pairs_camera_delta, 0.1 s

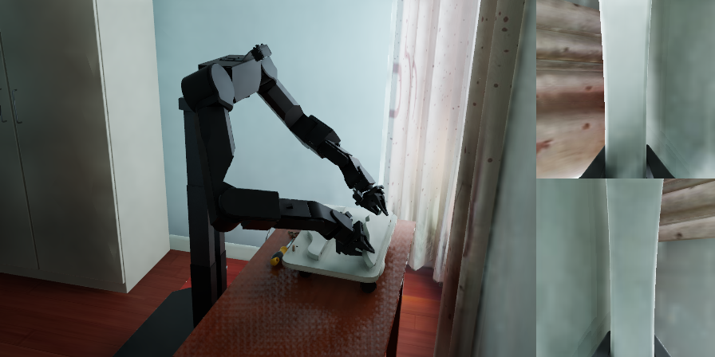R 304 221 1610, 76 56 32, 64 -60 -48, 18. L 400 126 1858, 52 80 -31, -64 60 48, 18. Base. Camera 863, 0 -94 -34

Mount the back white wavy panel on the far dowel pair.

R: position x=+2 y=+3 z=-4 rotation rx=+1.7 ry=-1.9 rz=+5.5 grip=-18 | L: position x=+5 y=-1 z=-1 rotation rx=+2.1 ry=-1.9 rz=+5.2 grip=-18 | base forward=+0 left=+0 turn_left=+0.0
